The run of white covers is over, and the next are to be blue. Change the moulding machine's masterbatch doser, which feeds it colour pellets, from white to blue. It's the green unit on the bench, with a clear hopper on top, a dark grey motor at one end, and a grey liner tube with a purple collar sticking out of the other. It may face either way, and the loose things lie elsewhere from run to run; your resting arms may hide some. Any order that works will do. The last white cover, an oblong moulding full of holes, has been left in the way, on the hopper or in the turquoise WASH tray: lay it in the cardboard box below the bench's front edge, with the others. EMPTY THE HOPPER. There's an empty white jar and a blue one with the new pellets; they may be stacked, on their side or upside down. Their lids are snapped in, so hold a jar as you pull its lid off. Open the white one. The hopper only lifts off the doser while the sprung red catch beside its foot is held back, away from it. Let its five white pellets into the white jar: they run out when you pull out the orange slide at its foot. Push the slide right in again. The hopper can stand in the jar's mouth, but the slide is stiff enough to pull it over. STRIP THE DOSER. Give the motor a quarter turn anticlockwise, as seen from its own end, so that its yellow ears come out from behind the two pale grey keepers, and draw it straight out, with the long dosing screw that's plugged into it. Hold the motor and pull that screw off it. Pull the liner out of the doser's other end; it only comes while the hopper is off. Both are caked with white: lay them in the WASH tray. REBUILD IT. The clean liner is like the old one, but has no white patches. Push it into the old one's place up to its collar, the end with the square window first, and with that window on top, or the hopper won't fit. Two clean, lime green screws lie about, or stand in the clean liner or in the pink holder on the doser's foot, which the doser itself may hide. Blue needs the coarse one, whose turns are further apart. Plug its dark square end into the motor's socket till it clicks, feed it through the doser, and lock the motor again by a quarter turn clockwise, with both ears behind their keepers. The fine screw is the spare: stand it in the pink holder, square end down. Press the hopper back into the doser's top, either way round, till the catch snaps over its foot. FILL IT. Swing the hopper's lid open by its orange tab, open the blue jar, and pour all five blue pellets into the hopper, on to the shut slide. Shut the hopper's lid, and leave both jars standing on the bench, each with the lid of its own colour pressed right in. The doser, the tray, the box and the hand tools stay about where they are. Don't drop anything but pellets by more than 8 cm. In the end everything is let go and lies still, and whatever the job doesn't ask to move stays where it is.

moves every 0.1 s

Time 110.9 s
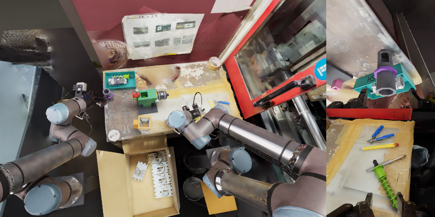C570 R567724317548582532544509411044 L430715347531571563410500544070

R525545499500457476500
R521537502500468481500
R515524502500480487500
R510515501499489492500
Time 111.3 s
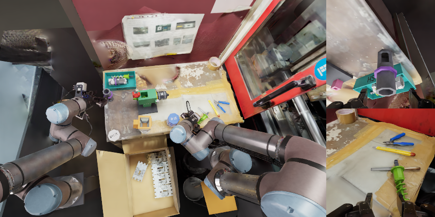C570 R572733318549574546569499428044 L430715347531571563410500544070

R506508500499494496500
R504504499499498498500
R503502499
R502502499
